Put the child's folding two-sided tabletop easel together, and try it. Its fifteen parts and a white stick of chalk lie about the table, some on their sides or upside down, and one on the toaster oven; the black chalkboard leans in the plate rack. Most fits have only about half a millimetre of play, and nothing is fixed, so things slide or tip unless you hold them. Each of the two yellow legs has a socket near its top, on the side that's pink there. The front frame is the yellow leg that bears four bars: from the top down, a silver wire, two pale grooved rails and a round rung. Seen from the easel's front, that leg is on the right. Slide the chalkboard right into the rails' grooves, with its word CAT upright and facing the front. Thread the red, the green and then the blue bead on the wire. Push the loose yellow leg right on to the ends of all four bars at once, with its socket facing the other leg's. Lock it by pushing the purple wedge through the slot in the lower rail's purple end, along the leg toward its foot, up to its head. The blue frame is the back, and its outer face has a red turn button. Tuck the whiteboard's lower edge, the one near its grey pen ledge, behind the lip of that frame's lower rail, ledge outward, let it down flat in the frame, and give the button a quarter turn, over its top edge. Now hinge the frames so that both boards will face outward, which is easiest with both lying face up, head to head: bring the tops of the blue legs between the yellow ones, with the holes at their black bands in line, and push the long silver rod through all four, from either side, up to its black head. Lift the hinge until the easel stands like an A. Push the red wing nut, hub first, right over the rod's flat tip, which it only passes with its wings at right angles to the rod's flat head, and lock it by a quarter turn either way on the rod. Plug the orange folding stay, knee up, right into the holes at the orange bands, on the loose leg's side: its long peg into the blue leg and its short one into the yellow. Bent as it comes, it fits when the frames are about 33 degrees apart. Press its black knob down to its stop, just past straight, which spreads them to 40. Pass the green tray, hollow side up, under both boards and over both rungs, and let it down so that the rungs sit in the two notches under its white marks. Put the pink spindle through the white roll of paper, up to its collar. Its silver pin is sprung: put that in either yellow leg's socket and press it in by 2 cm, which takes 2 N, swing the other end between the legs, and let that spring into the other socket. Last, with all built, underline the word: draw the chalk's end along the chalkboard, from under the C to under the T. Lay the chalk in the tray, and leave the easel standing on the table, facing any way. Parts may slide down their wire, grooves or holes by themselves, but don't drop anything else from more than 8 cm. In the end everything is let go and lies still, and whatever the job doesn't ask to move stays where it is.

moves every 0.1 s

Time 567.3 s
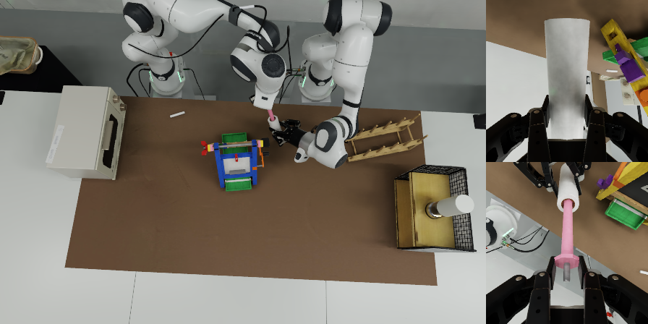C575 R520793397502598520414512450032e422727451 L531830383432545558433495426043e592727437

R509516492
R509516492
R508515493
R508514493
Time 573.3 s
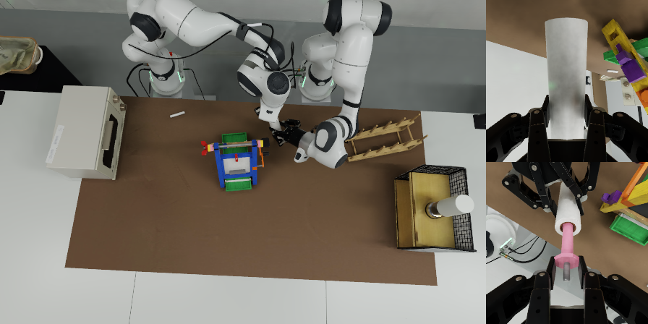C575 R525805391502598521414513451032e427730445 L531831384433546558433495426042e592727437

R507521493
R508525491
R510528490 L500497499
R511531489 L499494500
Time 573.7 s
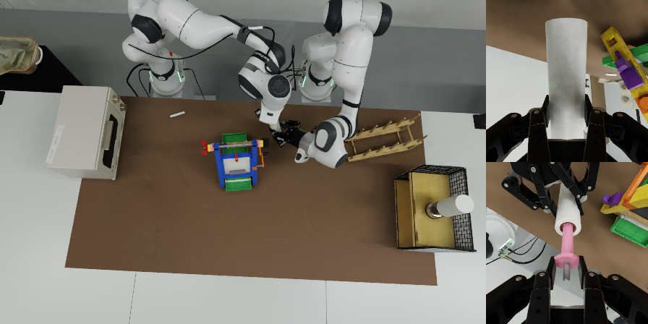C575 R526808390502598522414513451032e428731444 L531833383432547557434495425042e592727437

R511532489 L499493501
R511532490 L499492501
R510532490 L499491501
R510532491 L499491501
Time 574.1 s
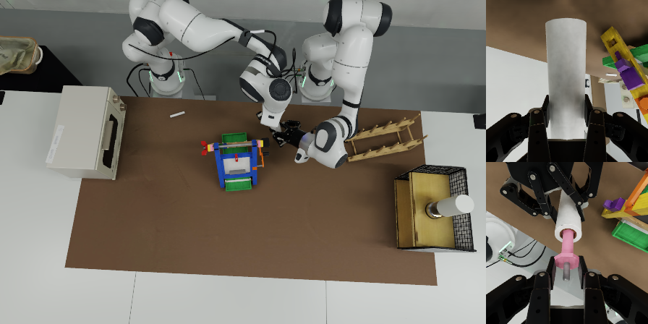C575 R528810388502598522414513451032e429732443 L531833383433547557433495426043e592728437

R509531491 L499492501
R508531492 L499493501
R507531492 L500496501
R506529493
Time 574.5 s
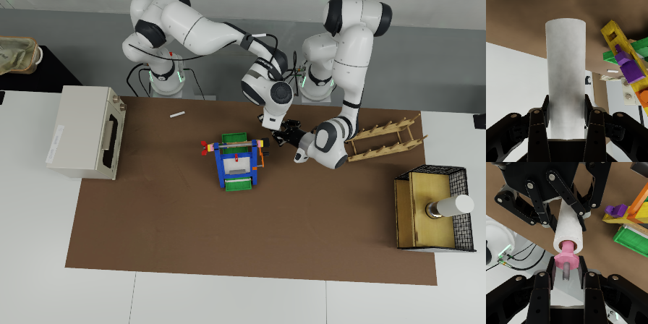C575 R529813387503598522414513451032e431734441 L531831383433545559432494427043e592728437

R505525495
R504522496
R503521496
R503521496
